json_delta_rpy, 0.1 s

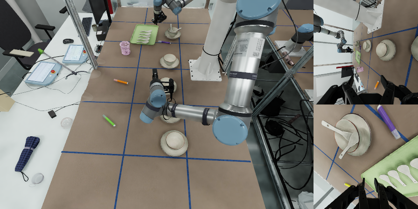R 437 -570 125, 1 -45 -89, 77 57 -28, 35. L 425 377 271, 10 -89 -45, -6 44 -89, 87. Camera 385 1103 1016, 2 -57 -82, -100 -4 0

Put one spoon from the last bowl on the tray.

{"right": {"position": {"x": -21.1, "y": 3.2, "z": 1.6}, "rotation": {"roll": -2.2, "pitch": -3.8, "yaw": -5.4}, "grip": 0.39}, "left": {"grip": 1.00}}
